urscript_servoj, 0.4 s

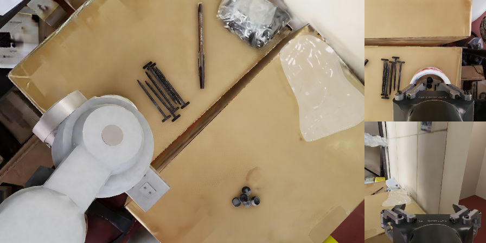R joints -105 57 71 134 42 -33 -22, 420 -342 180, 93 26 -28, 27 -96 1, 102. L joints 134 60 -72 -78 -25 -9 63, 549 208 40, 0 0 -100, -70 71 0, 14. Camera 593 151 720, -3 -7 -100, 2 -100 7
servoj([-1.8333, 1.0003, 1.2395, 2.3314, 0.7348, -0.5809, -0.3921]) # right
rq_move(0) # right
servoj([2.3444, 1.0389, -1.2520, -1.3657, -0.4335, -0.1654, 1.0932]) # left
rq_move(220) # left

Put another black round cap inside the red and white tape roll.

servoj([2.3703, 1.0447, -1.2459, -1.3544, -0.4204, -0.1622, 1.0696]) # left
rq_move(255) # left
